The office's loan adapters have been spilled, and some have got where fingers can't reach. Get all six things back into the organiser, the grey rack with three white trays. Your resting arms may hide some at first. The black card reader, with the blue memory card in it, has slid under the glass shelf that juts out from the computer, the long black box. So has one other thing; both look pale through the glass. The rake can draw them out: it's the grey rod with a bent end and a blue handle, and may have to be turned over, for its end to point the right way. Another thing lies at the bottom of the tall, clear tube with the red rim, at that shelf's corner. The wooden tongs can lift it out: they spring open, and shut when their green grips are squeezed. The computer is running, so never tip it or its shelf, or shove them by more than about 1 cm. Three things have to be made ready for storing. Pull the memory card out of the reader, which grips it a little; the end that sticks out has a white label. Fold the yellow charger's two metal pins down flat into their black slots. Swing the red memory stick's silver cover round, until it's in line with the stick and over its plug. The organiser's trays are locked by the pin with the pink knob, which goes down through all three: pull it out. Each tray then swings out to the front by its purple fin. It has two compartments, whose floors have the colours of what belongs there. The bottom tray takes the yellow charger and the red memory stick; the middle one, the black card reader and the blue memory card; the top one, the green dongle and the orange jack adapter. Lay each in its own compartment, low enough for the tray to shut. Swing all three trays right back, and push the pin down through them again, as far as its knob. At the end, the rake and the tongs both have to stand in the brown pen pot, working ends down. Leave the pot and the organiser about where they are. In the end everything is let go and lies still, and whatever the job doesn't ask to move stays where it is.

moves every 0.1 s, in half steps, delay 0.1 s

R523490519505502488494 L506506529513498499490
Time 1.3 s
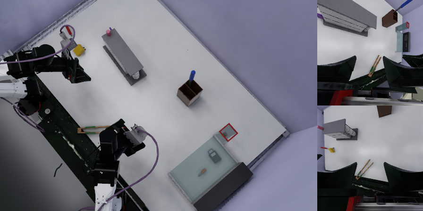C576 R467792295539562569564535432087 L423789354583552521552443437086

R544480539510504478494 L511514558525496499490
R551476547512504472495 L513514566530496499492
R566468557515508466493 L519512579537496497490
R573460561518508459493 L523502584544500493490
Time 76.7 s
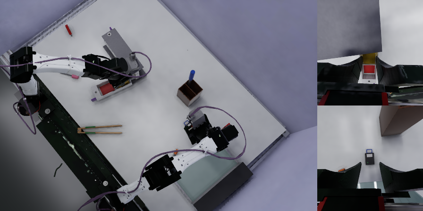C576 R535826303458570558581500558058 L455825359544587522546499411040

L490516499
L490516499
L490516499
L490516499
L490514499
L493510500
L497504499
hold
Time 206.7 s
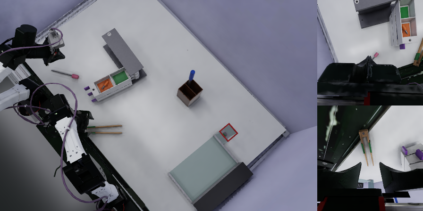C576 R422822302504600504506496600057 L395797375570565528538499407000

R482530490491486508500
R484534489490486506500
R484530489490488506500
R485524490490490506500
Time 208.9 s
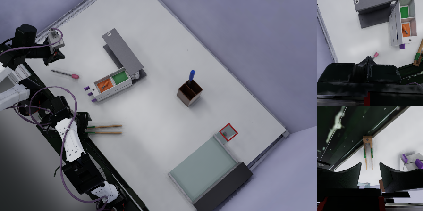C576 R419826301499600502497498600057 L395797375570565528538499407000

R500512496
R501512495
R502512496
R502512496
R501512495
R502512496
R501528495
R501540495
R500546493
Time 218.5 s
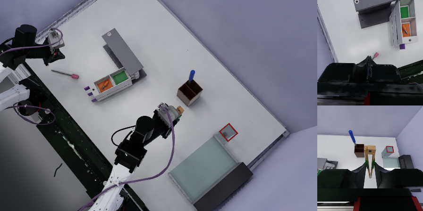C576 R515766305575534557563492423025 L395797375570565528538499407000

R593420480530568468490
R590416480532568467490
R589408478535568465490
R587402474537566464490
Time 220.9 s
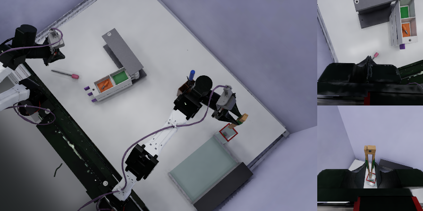C576 R572762300586500448448497414025 L395797375570565528538499407000

R500502472506512494490
R500498472507510496490
R500488472507510496490
R500482472507510496490
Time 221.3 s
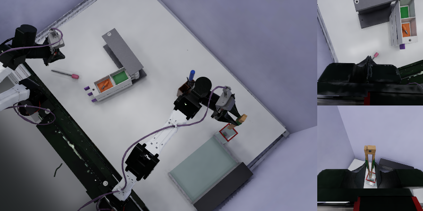C576 R572766300586501448448497415025 L395797375570565528538499407000

R500480472506510494490
R500478472506510494490
R500478472508510493490
R499474470506510494490
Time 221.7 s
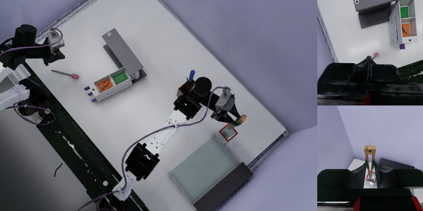C576 R572766300586500448448497415025 L395797375570565528538499407000

R499474470506510494490
R499474470507510496490
R499474470507510496490
R499472470507510496490
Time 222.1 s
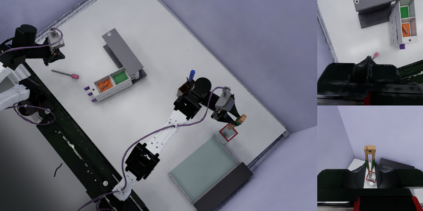C576 R572767300586500448448496415025 L395797375570565528538499407000

R500468472508510493490
R500464472509510492490
R500464472509510492490
R500466472508510493490
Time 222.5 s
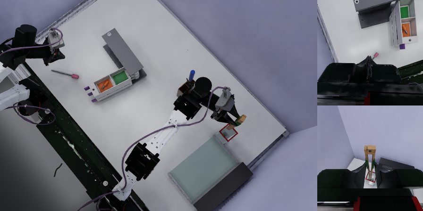C576 R572767300586501448448496415025 L395797375570565528538499407000

R500466472508510493490
R500466472508510493490
R500466472508510493490
R500466472508510493490
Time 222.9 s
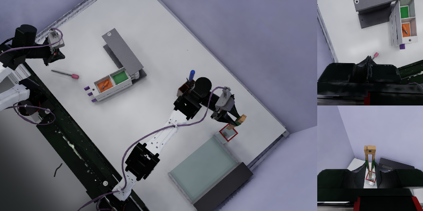C576 R572767300585501448448496415025 L395797375570565528538499407000

R498468473508510493490
R498470476508508493490
R497472479506508494490
R497474479507508496490
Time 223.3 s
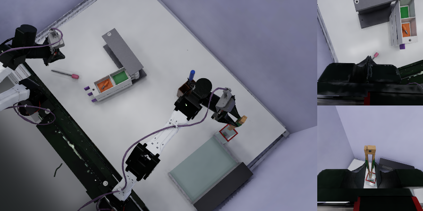C576 R573766299585500447447498415025 L395797375570565528538499407000

R497476479505508497490
R497476479505506497490
R498472480507506496490
R498470480508506493490
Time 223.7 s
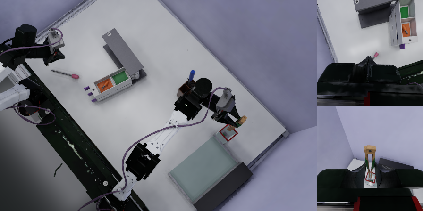C576 R572767299585500447447496415025 L395797375570565528538499407000

R498470480508506493490
R498468480508506493490
R498470480506506494490
R498472480507506496490
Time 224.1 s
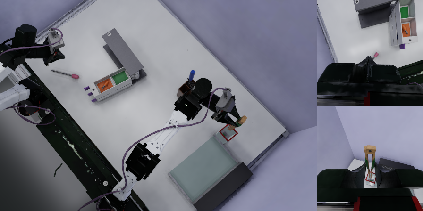C576 R572766299585500447447497415025 L395797375570565528538499407000

R498474480507506496490
R498474480505506497490
R498470480506506494490
R498468480508506493490
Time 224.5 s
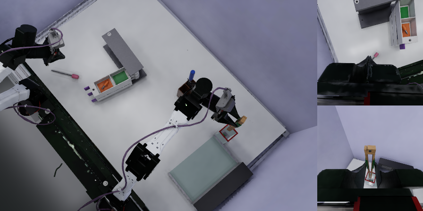C576 R572767299585501447447496415025 L395797375570565528538499407000

R498468480508506493490
R498470480506506494490
R498472480507506496490
R498472480507506496490
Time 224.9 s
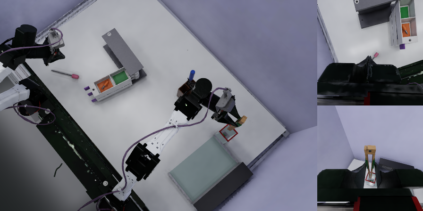C576 R572766299585500447447497415025 L395797375570565528538499407000

R498474480507506496490
R498470480508506493490
R498466480508506493490
R498466480508506493490
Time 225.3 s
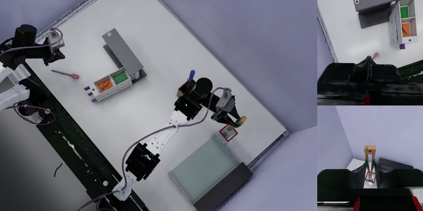C576 R572767299585501447447496415025 L395797375570565528538499407000

R498470480508506493490
R498470480506506494490
R498470480506506494490
R498472480507506496490
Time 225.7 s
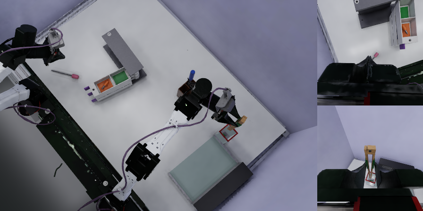C576 R572766299585500447447498415025 L395797375570565528538499407000

R498476480505506497490
R498476480505506497490
R498470480506506494490
R498470480508506493490
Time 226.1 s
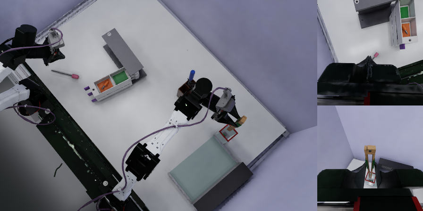C576 R572767299585500447447496415025 L395797375570565528538499407000

R498470480508506493490
R498472480507506496490
R498474480507506496490
R498474480505506497490
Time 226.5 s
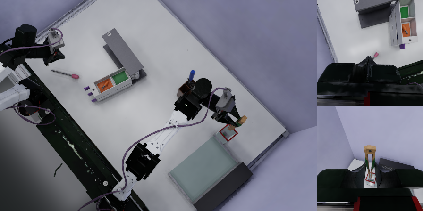C576 R572767299585500447447497415025 L395797375570565528538499407000

R498470480508506493490
R498468480508506493490
R498468480509506492490
R498470480506506494490
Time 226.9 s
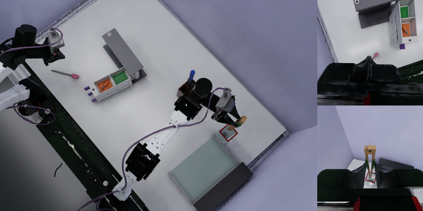C576 R572767299585500447447497415025 L395797375570565528538499407000

R498472480506506494490
R498472480507506496490
R498476480505506497490
R498476480505506497490
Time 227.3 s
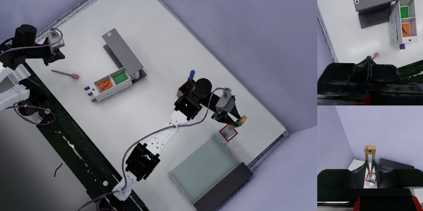C576 R572766299585500447447497415025 L395797375570565528538499407000

R498472480506506494490
R498470480508506493490
R498470480508506493490
R498474480507506496490
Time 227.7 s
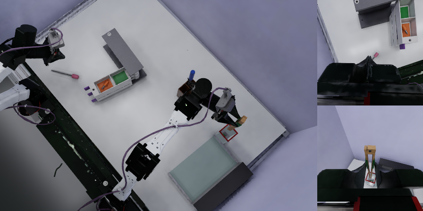C576 R572766299585500447447497415025 L395797375570565528538499407000

R498476480505506497490
R498476480505506497490
R498470480506506494490
R498470480508506493490
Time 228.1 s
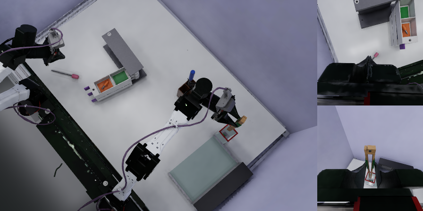C576 R572767299585500447447496415025 L395797375570565528538499407000

R498468480508506493490
R498472480507506496490
R498474480507506496490
R498474480507506496490
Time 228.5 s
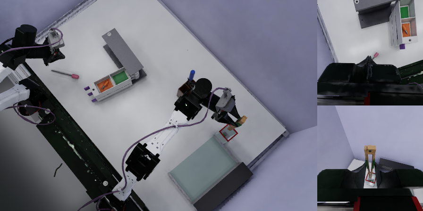C576 R572767299585500447447497415025 L395797375570565528538499407000

R498470480508506493490
R498466480508506493490
R498466480508506493490
R498470480506506494490
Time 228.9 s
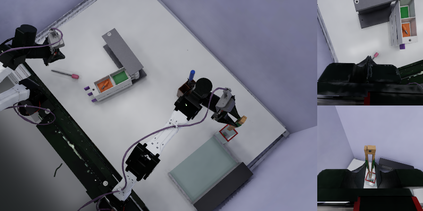C576 R572767299585500447447497415025 L395797375570565528538499407000

R498470480506506494490
R498472480506506494490
R498474480507506496490
R498476480505506497490
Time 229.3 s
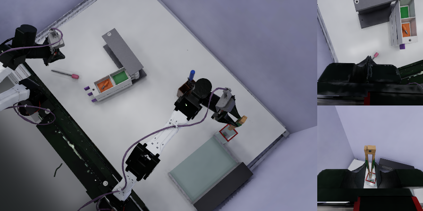C576 R572766299585500447447498415025 L395797375570565528538499407000

R498478480505506497490
R498472480507506496490
R498472480508506493490
R498470480508506493490
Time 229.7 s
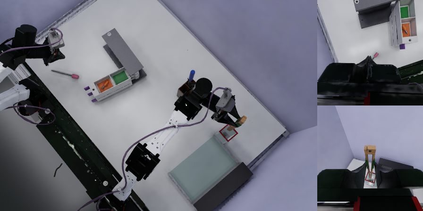C576 R572767299585500447447496415025 L395797375570565528538499407000

R498468480508506493490
R498472480506506494490
R498474480507506496490
R498474480507506496490
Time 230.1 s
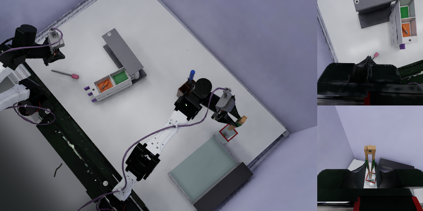C576 R572766299585500447447498415025 L395797375570565528538499407000

R498476480505506497490
R498472480506506494490
R498470480508506493490
R498470480508506493490
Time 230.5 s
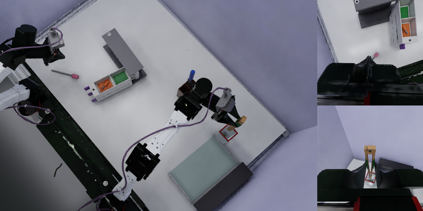C576 R572767299585500447447497415025 L395797375570565528538499407000

R498474480507506496490
R498476480505506497490
R498474480505506497490
R498470480506506494490
